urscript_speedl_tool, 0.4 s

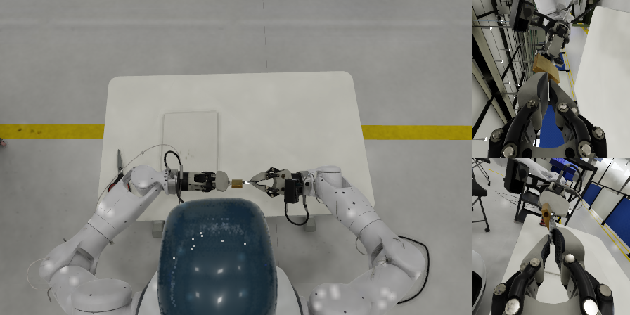R 72 1080 341, -99 -15 -5, 2 -40 92, 6. L -10 1075 338, 100 -1 -2, 1 100 -3, 2. Camera 1306, 2 93 36, 100 -2 0

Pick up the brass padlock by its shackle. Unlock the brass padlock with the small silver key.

speedl(in_tool([0.000, -0.003, -0.002, 0.05, 0.00, -0.28]), a=5) # right
rq_move(255) # right
speedl(in_tool([0.001, 0.000, 0.002, -0.01, -0.01, -0.37]), a=5) # left
rq_move(255) # left
